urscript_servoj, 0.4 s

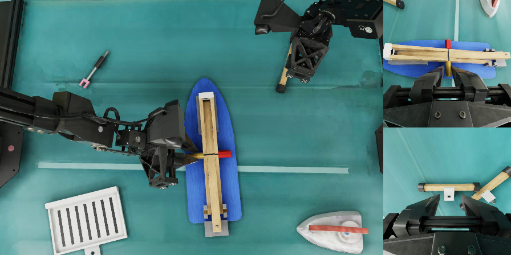R joints -38 6 36 1 45 -21, 203 -215 36, 2 5 -100, 95 -32 0, 42. L joints 1 17 42 8 -17 -16, -7 12 32, -4 -75 -66, -99 -7 14, 12. Camera -164 5 799, 27 1 -96, 0 -100 -1
servoj([-0.6706, 0.0987, 0.6236, 0.0196, 0.7823, -0.3713]) # right
rq_move(66) # right
servoj([0.0117, 0.2910, 0.7249, 0.1483, -0.2970, -0.2831]) # left
rq_move(203) # left

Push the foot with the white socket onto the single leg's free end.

servoj([-0.6715, 0.1471, 0.6584, 0.0249, 0.7128, -0.3769]) # right
rq_move(61) # right
rq_move(255) # left
